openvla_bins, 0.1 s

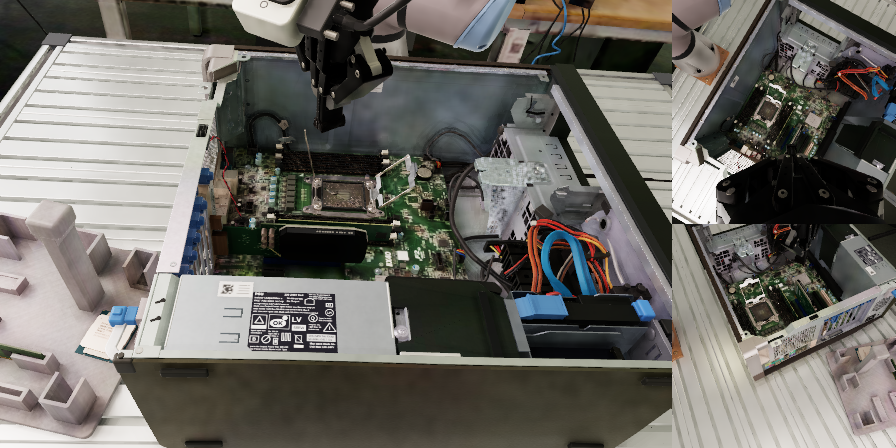R -6 -99 459, -6 66 75, 51 66 -55, 1. Camera 492, 8 -67 -73

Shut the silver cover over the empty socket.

132 127 130 127 130 131 0
